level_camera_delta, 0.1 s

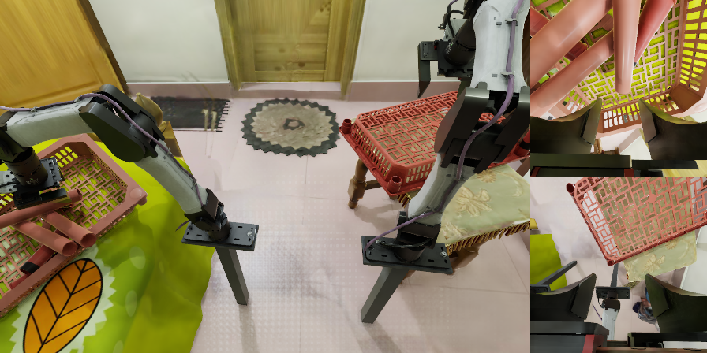R 401 405 633, 6 88 47, 99 1 -15, 87. L -592 556 502, -35 92 17, -46 -33 82, 64. Camera 720, -5 73 68, 100 7 0

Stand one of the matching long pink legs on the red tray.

L484521507498501502499
